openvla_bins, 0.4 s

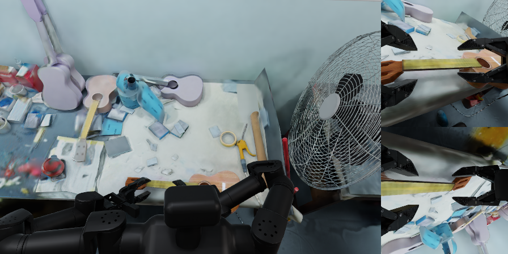R -80 294 1155, -60 -27 76, 8 -96 -27, 66. L -209 296 1173, 62 -17 77, -8 96 27, 66. Camera 1249, 1 -49 -87

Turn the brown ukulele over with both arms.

128 134 135 128 128 128 155 128 128 128 128 128 128 156
